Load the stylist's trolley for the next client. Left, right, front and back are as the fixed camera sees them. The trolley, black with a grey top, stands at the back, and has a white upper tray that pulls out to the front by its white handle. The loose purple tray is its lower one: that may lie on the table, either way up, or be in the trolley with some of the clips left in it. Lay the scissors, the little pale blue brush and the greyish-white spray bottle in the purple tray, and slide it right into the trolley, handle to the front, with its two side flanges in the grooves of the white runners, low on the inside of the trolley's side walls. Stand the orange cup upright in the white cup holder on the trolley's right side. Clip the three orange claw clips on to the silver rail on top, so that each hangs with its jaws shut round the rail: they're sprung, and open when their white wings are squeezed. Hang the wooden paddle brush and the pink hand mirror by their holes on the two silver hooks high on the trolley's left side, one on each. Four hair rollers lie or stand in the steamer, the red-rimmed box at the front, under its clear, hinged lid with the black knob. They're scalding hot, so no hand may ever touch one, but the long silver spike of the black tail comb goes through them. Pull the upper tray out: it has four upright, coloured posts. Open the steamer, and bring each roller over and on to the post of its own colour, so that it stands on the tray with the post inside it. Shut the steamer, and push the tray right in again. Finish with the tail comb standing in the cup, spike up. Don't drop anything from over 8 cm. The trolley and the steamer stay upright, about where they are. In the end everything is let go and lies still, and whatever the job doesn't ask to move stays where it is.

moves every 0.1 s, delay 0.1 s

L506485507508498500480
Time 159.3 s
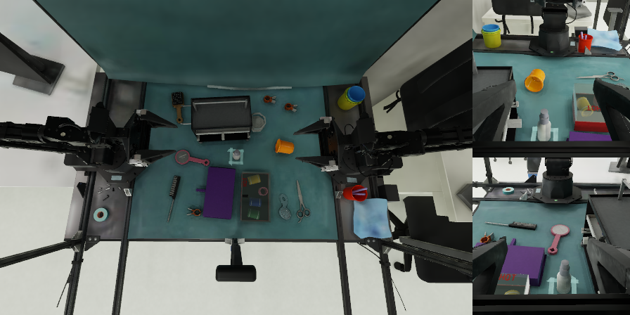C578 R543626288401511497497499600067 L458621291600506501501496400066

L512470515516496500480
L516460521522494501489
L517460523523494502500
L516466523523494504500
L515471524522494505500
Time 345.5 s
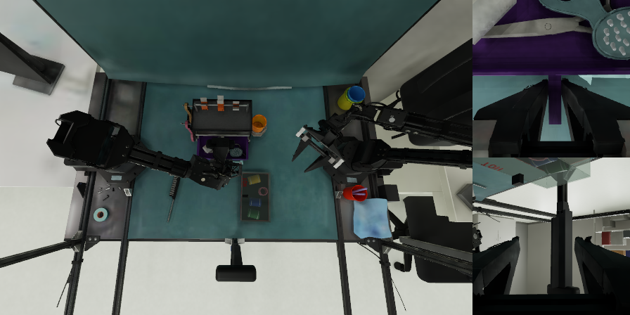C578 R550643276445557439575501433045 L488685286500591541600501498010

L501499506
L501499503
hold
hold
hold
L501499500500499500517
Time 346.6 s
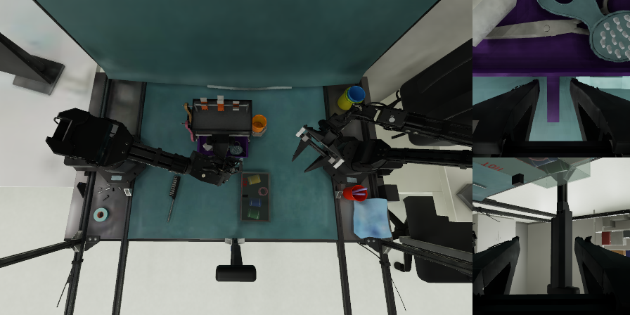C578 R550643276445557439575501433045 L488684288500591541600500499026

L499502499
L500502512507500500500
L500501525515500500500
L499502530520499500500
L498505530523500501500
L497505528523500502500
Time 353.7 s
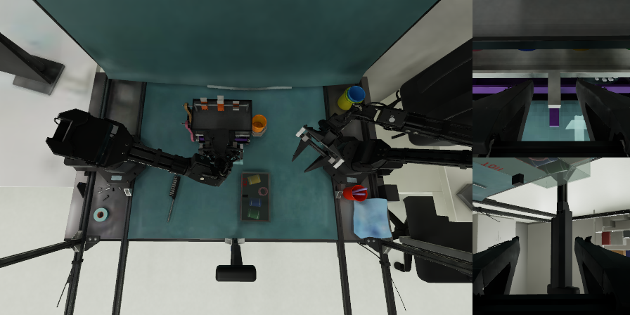C578 R550643276445557439575501433045 L488669307500564577600500499036

L500500500500500500464
L500500500500500500479
L500500500500500500491
L500499500500500500491
L501499500500500500491
L500499488
L500500476
L499500465
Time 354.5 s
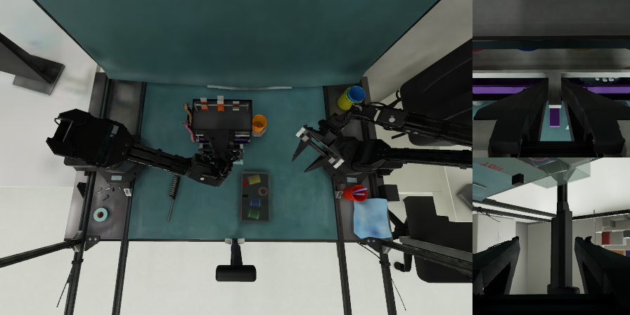C578 R550643276445557439575501433045 L488669306500564577600500500010

L499500458
L500500470
L500500473
L499500474
L500499472
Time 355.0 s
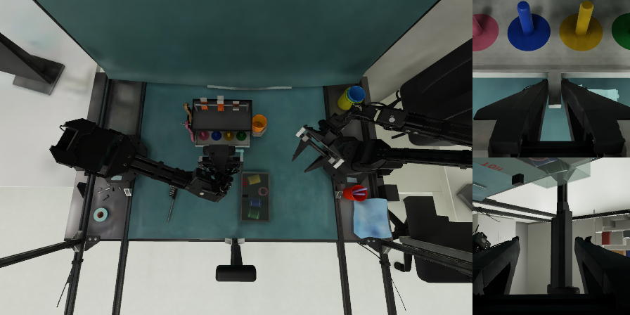C578 R550643276445557439575501433045 L488669295499564577600501500010

L499500479
L500500481
L500500482
L500500482
L500500483
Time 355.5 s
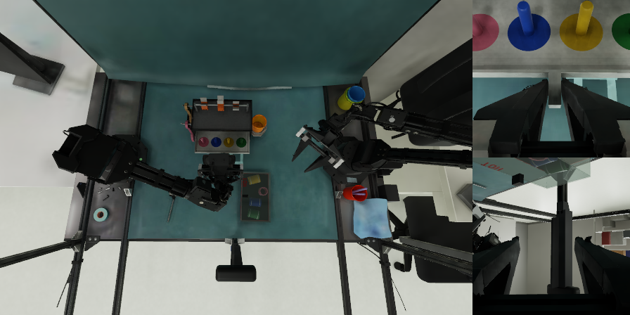C578 R550643276445557439575501433045 L488669289499564577600501500010

L500500484
L500499484
L500500483
L500500485
L500500489
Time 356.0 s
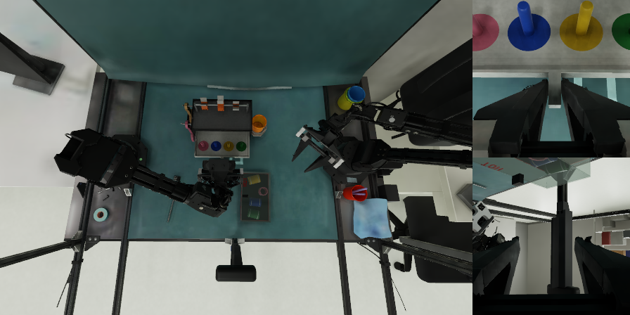C578 R550643276445557439575501433045 L488669285499564577600501501010

L500500491
L500500491
L500499491
L500500492
L500500493
L500500495
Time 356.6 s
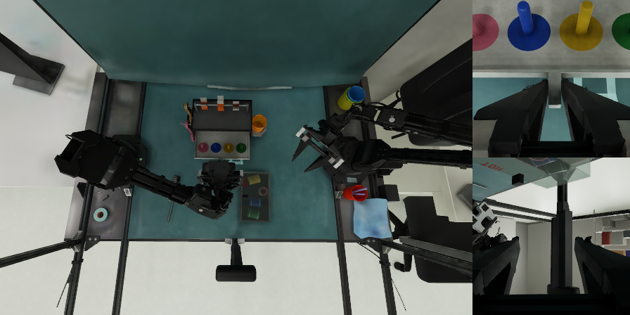C578 R550643276445557439575501433045 L488669284499564577600501500010

L500500497
hold
hold
hold
R487493503501503505489 L500500500500501499525
R474486506501506509489 L500500500500501499525
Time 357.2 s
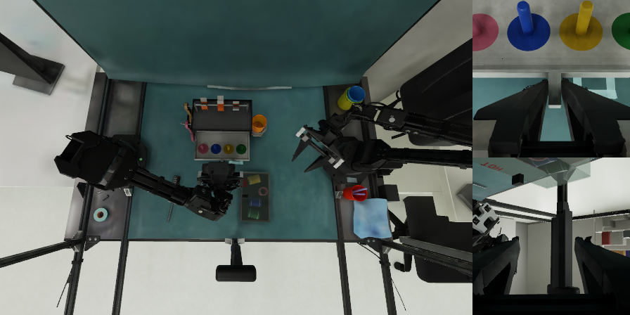C578 R550643276444556440574502433043 L488669283500564577600500500012

R465480507501507513493 L500499500500500500519
R475484504500504509500 L499498504
R468479506500507511500 L498486493500499500500
R456472511500511514500 L497474480499499499500
R453470512500512515500 L491466486495498498500
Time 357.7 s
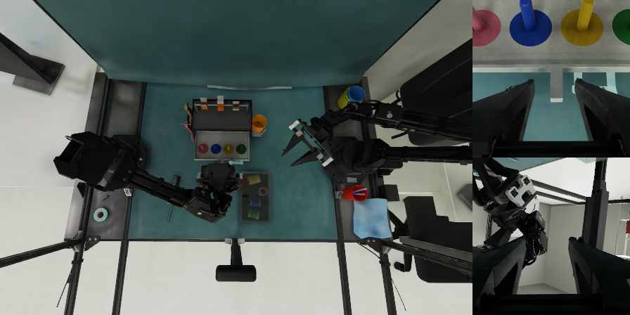C578 R537636280429547447565513425035 L487668281499564577600501500034

R458473512500512513500 L485463496491498496500
R462475511500511511500 L482462507489496495500
R475483506500507507500 L487475510493497497500
R476484507500508506500 L483480516493496497500
R472482510499510507500 L477481520491496496500
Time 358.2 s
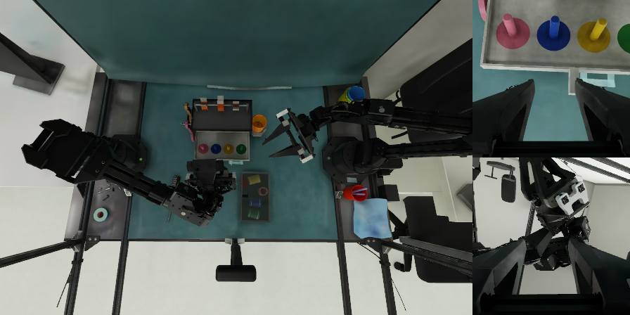C578 R521627285415535460549521415035 L482656278500572569600496504034

R467478512499512508500 L472477524488495494500
R478485507500508506500 L481484518492496496500
R479486507500508504500 L479487517492496496500
R475485510499511504500 L473488516491496495500
R471485511499513504500 L469486520489495494500
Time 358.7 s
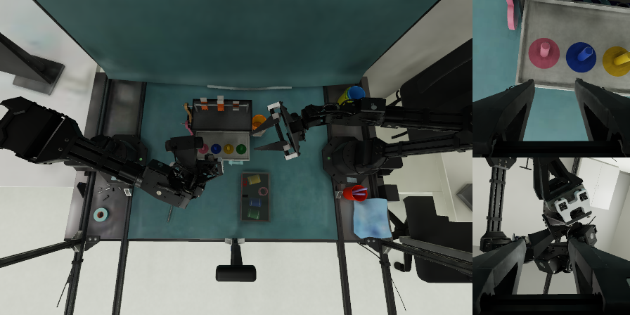C578 R510621290408528474533522408035 L471648285502581559599490510034

R471488510499514503500 L466488520488495493500
R472492510498515501500 L464492519488495493500
R475493508498514500500 L466494516489495494500
R478498506497513497500 L465498514489495494500
R480502504496513495500 L463501513489495493500
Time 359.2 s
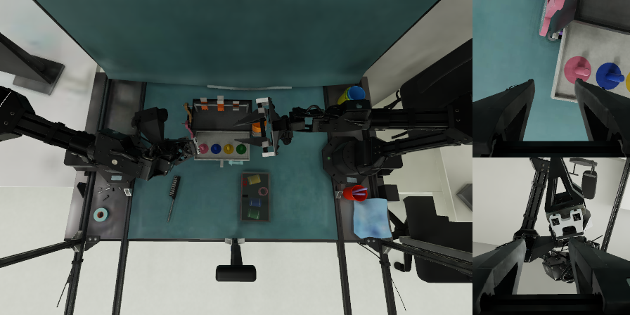C578 R498620296404527495511520403035 L456643292508589545596481519034

R483502502497512495500 L466503511490496494500
R486506498497511493500 L466507509490495493500
R487511495497511491500 L464511508489495493500
R490510494497509492500 L469510506491496493500
R494513489497508490500 L469514504491495493500
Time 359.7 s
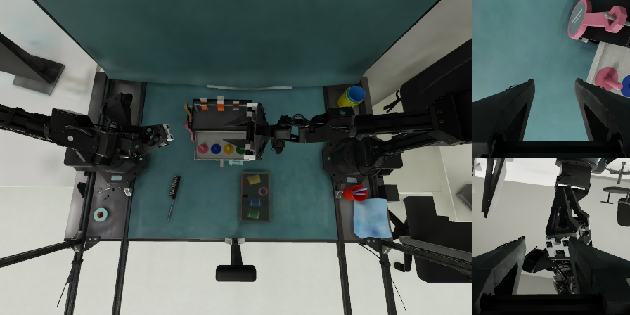C578 R491626297409540512493513401035 L440643296518593531591473530034

R496516486497507488500 L468519502489495492500
R497513486497505490500 L474517502491495494500
R500515481497504488500 L487512501495497498500
R503519477496504485500 L496508500
R503513480497502489500 L500505500
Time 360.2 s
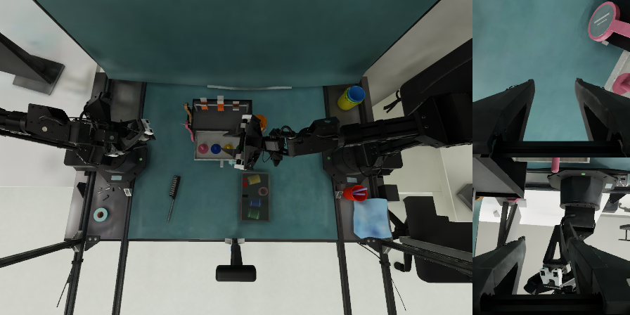C578 R490636292421559518484509402035 L429647297528594521586466538034

R505512477497501489500 L502504501
R508516476497501486500 L502505501
R507512478498500488500 L502505501
R509511474497499488500 L501504501
R512513471497499487500
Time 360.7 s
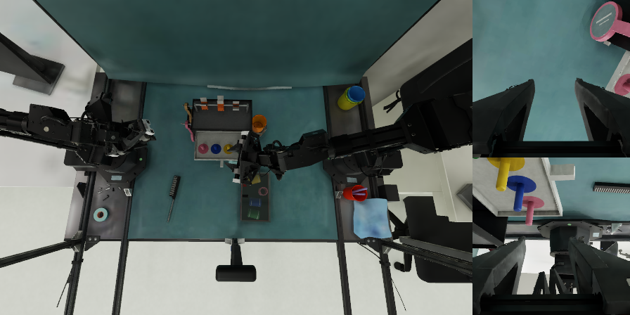C578 R494646283437576517483507402035 L429648297527594521586467538034

R511510473497498488500
R513510471497497488500
R515510470497497487500
R514508473498496488500
R517506471497495488500
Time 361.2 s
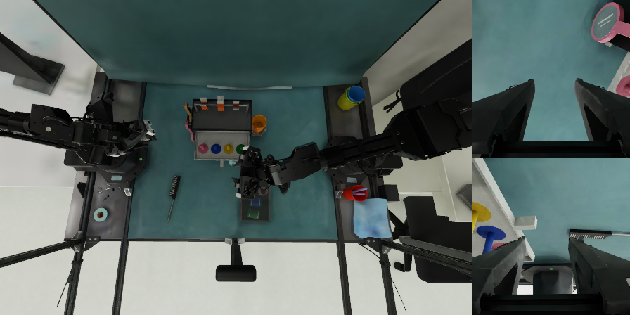C578 R500654271455589511486505401035 L429648297526594521587468538034

R518505471497495488500
R517504472497496489500
R510500481498497493500
R508498485498497495500
R508497487498496496500
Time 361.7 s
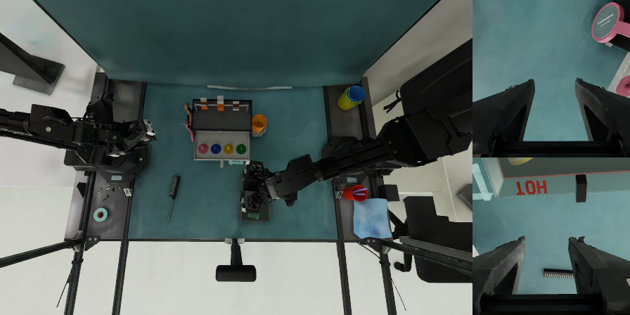C578 R507659261471596505491503400035 L429648297526594521587468538034

R509498485499496495500
R508496486499496496500
R506496489499497497500
R505496491499497498500
R504495491499497499500
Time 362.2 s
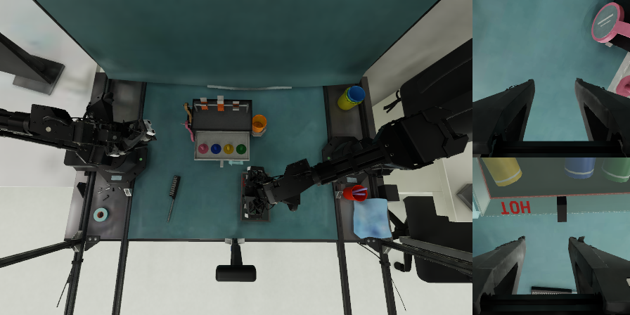C578 R510661256480598502494501400035 L429648297526594521587468538034

R505495491499497499500
R505495491499497499500
R503494493
R501493496
R500493497
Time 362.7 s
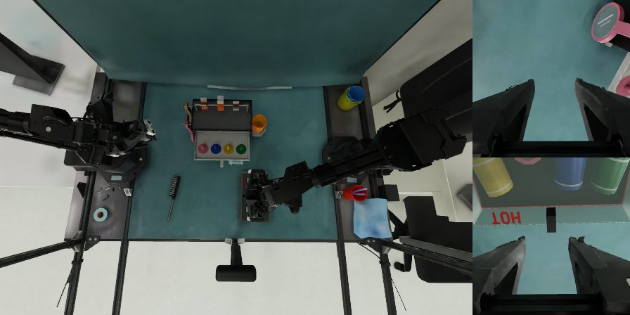C578 R512662254483599500496499400035 L429648297526594521587468538034

R500493498
R500493498
R500493498
R499493499
R499494499
R500495500
R500496500
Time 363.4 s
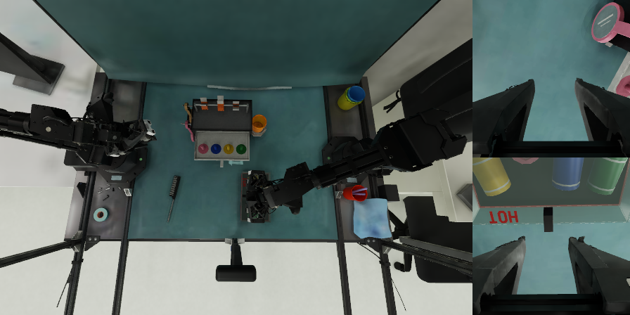C578 R512661253483599500497499400035 L429648297526594521587468538034

R500496500
hold
hold
hold
hold
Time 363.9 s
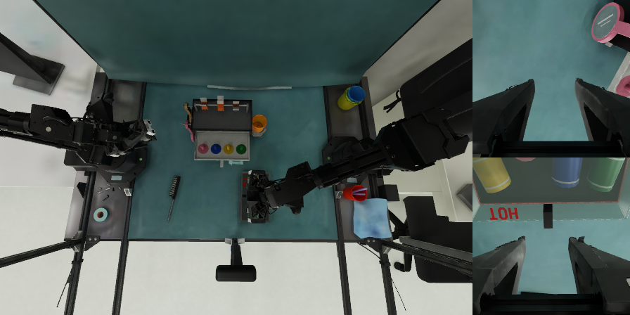C578 R512660253482598500498499400035 L429648297526594521587468538034

hold
R498512500
R495521500
R496529501
R499526502501501497500
R500525503502501497500
R501524503501501497500
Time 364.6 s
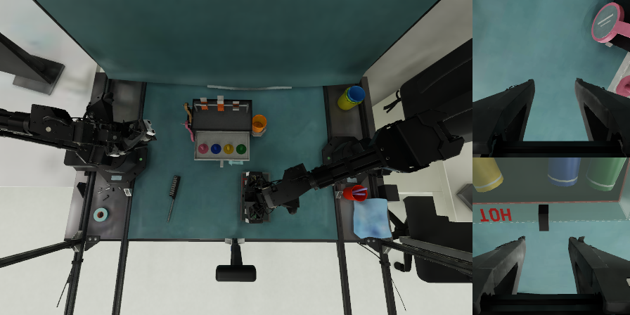C578 R510664252480598499498498400035 L429648297526594521587468538034

R501524503501501497500
R501522503501501497500
R501520502501501497500
R501520503501501497500
R501520503501501497500
